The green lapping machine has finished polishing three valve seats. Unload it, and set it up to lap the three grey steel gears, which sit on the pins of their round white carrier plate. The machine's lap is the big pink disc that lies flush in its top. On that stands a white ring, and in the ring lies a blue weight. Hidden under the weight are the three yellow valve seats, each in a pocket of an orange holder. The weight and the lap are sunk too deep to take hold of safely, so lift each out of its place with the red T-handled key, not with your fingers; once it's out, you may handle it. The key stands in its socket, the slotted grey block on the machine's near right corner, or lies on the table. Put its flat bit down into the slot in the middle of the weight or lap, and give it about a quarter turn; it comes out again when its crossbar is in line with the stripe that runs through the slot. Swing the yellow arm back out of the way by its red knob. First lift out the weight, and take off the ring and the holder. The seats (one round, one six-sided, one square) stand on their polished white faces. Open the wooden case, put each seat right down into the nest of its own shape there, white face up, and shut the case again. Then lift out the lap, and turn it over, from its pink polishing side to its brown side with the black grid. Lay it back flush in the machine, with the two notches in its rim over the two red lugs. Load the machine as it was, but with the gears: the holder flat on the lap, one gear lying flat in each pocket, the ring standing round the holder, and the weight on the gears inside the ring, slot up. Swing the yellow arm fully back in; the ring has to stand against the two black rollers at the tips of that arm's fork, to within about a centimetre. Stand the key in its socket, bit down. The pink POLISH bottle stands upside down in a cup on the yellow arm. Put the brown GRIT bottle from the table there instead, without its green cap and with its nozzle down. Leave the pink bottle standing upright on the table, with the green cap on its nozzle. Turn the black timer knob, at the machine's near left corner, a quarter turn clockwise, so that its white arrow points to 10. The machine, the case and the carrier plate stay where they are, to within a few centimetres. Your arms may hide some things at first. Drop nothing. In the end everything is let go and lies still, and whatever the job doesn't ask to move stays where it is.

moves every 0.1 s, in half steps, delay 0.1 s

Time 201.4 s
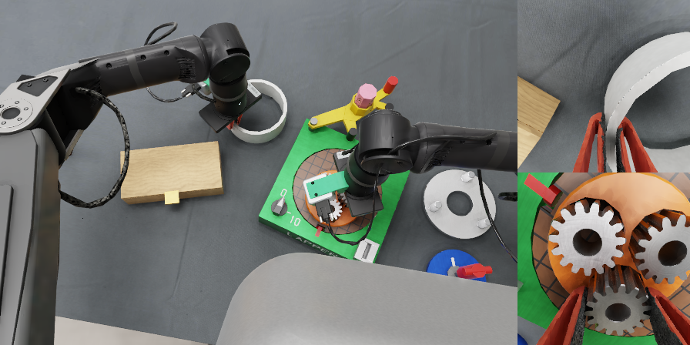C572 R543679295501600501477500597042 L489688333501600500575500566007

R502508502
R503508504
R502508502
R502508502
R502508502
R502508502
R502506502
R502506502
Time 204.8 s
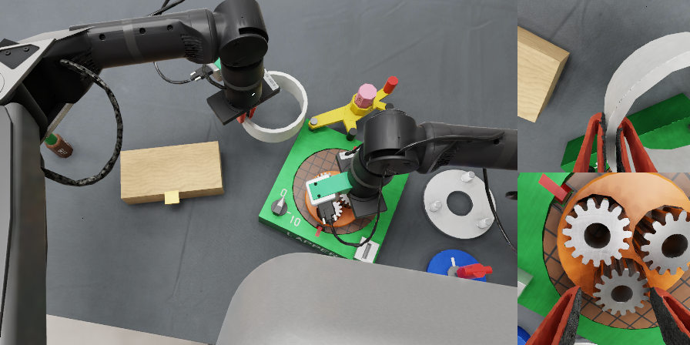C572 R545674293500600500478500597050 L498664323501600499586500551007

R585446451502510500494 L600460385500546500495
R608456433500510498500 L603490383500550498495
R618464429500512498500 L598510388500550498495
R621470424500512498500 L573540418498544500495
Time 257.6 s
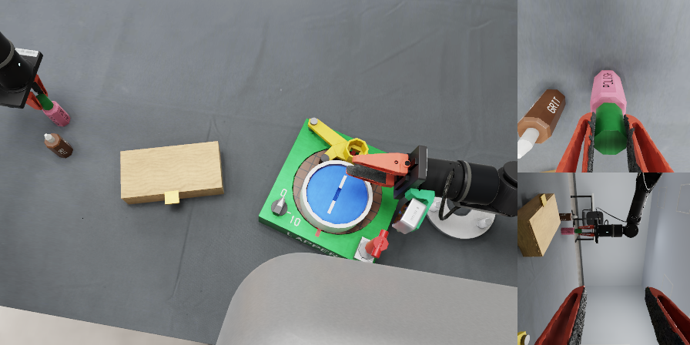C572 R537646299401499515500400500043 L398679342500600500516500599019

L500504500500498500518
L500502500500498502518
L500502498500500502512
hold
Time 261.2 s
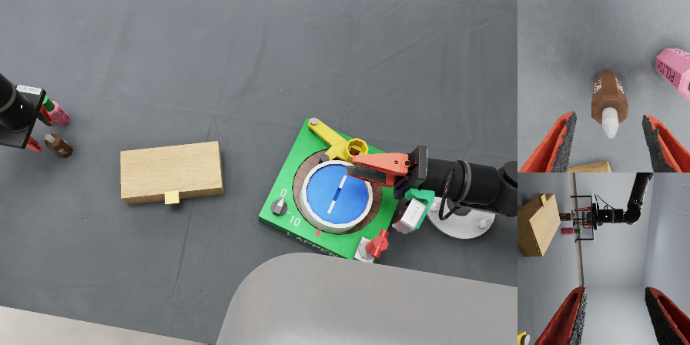C572 R537646299401500515500400500043 L402682325500600501518499598046

L502538498
L502524502
L502518502
L500508502498500500470
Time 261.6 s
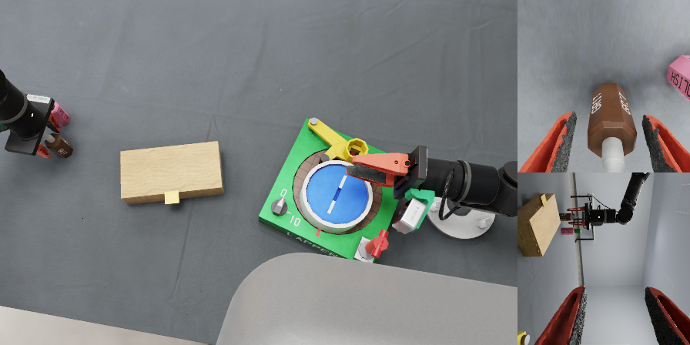C572 R537646299401500515500400500043 L402688325500600501517499598046

L500504500498500500470
L502500500500500500483
L502500498500500500488
L502500498500500498488
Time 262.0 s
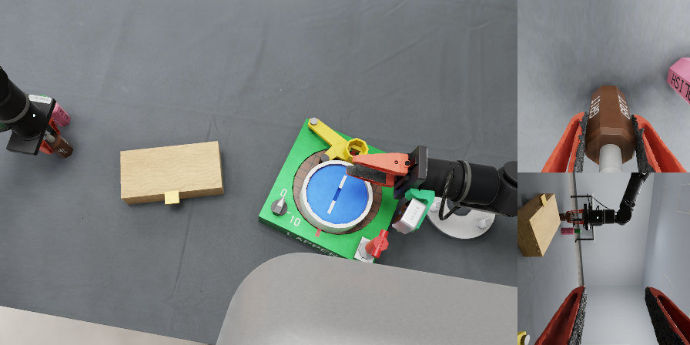C572 R537646299401500515500400500043 L402688325500600501518499598030

L500500498500500500488
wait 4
R510494498 L500486500
R521488494 L500474500
R523488494 L506458501499500494490
R521488492 L508444501498498490490
R511492494 L548440496498498474490
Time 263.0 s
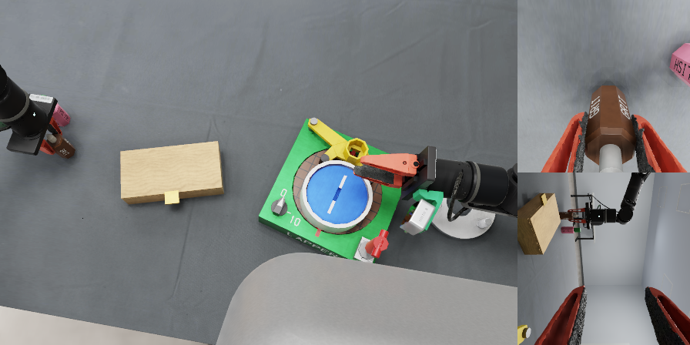C572 R540644298401500516500400500043 L405683324504600499518501598030

R506496497 L587444487494498456490
L620450479494498452490
L632450479494498454490
L640454474494500456490
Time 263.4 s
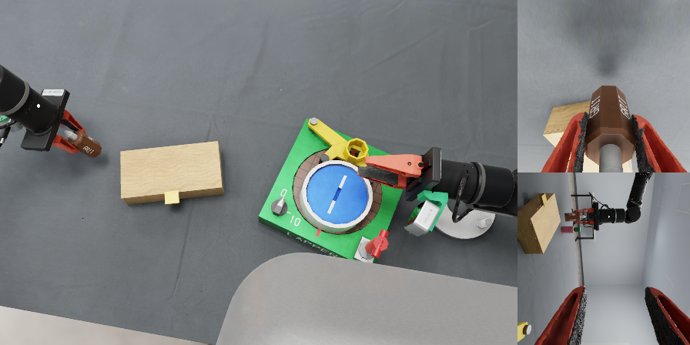C572 R541644298401500516500400499043 L427674319535593493518500598030

L637458472495500458490
L637460470493500459490
L637462470493500461490
L639462472493502461490
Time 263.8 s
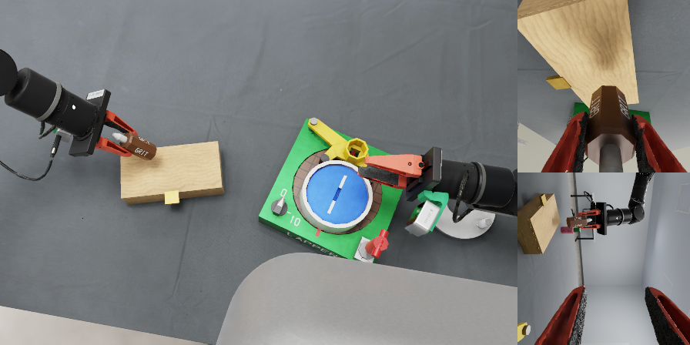C572 R541644297401500516500400499043 L454665314561579492516498599030

L641462469491502461490
L643464471493502461490
L645464469493502459490
L644466467493502459490
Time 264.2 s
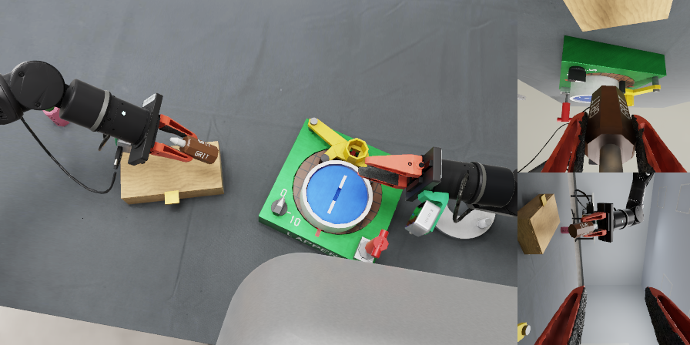C572 R541644297401500515500400499043 L482657309581558489514499599030

L642466467493502459490
L641466471490504457490
L639468472490504455490
L632470477490502453490
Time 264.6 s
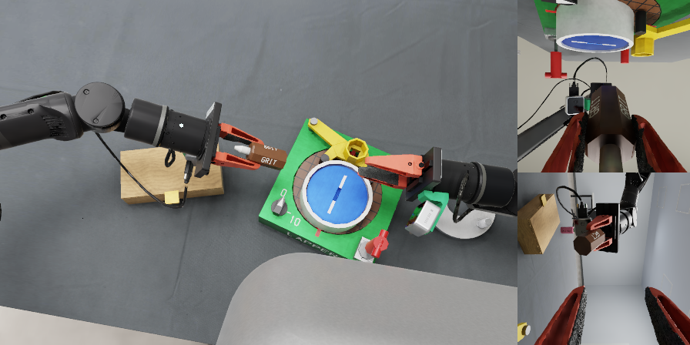C572 R541644297401500515500400499043 L512649303596525486515498599030

L622474479488500451490
L583478488487500462490
L548482494489502471490
L518488501496502487490
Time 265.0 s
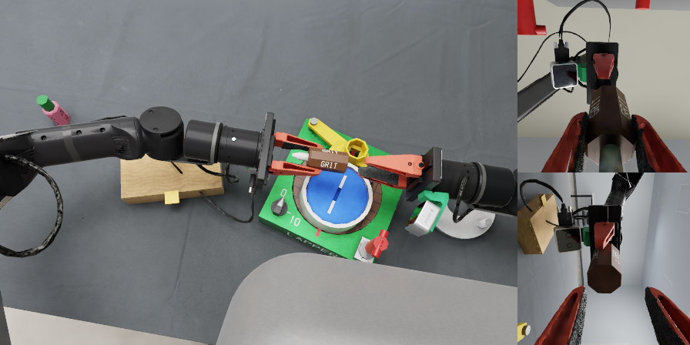C572 R541644297401500515500400499043 L526646300599501485515500599030

L505496505
L501496504
L499496504
L499496504
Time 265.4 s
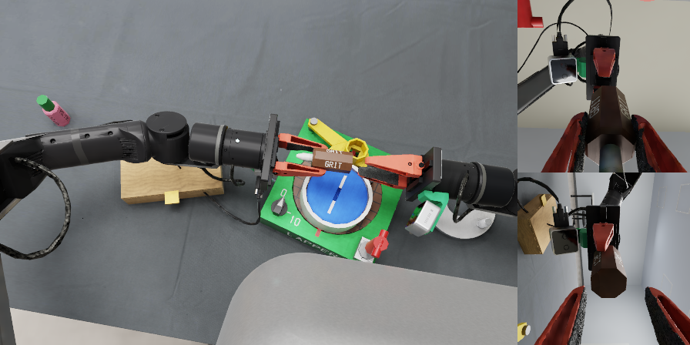C572 R541644297401500515500400499043 L527646301599500485515501599030

L500496502
hold
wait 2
R483506505500500500505
R465510510500500500505
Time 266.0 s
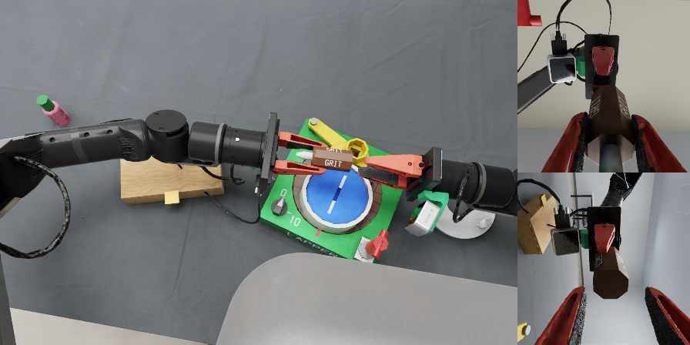C572 R541644297401500515500400499045 L527646301599500485515501599030

R453510510
R444504508
R459504507
R472504505
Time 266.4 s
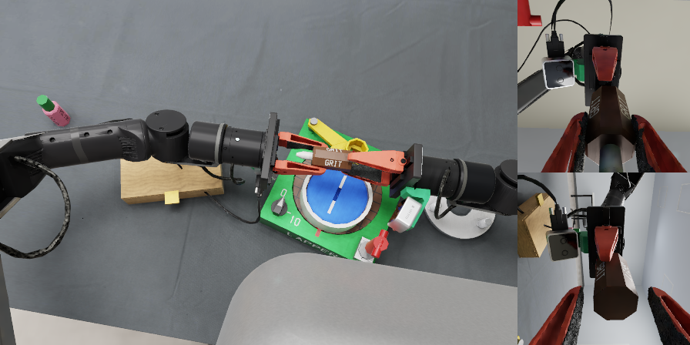C572 R533644299401499515500400500048 L527646301599500485515501599030

R487504506498500500471
R495504505498502500471
R496504503500502500483
R496504503500502498490
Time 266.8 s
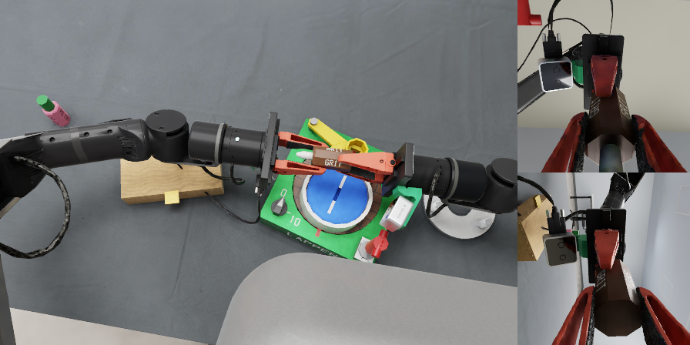C572 R532644299401499515501400499030 L527645301599500485515501599030

R496504503498502498490
R499506506500502498490
R499504504
R496502503
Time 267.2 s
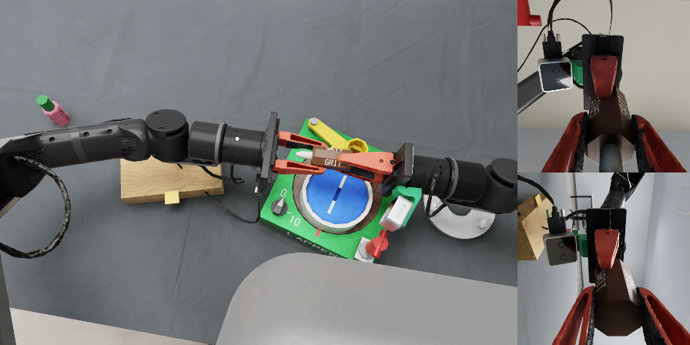C572 R532645299401500515500400499030 L526646301599500485515501599030

hold
hold
hold
hold
L500500500500500500514
